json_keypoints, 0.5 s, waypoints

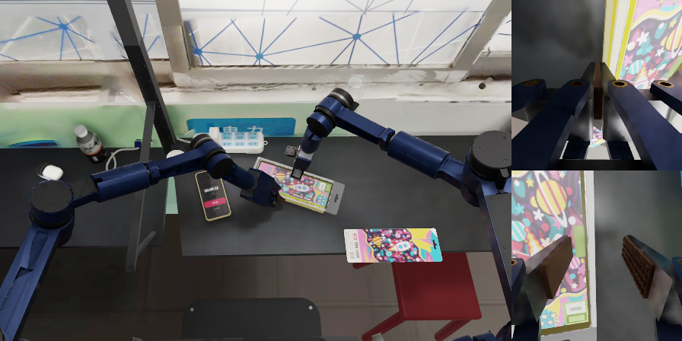R 567 -143 67, 18 3 -98, 92 -35 16, 46. L 465 -82 48, 11 -49 -87, 89 -33 30, 0. Camera -18 16 1183, 46 -2 -89, -2 -100 2
{"right": {"points": [544.7, -146.0, 184.4, 536.3, -131.0, 61.1, 597.2, -154.5, 71.9]}, "left": {"points": [452.3, -23.6, 151.5, 474.3, -85.4, 50.6, 456.5, -78.8, 44.6]}}

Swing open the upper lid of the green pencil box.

{"right": {"points": [547.1, -146.5, 174.1, 537.5, -131.4, 50.6, 600.8, -155.1, 61.8]}, "left": {"points": [452.3, -23.5, 151.5, 474.4, -85.4, 50.6, 456.5, -78.8, 44.6]}}
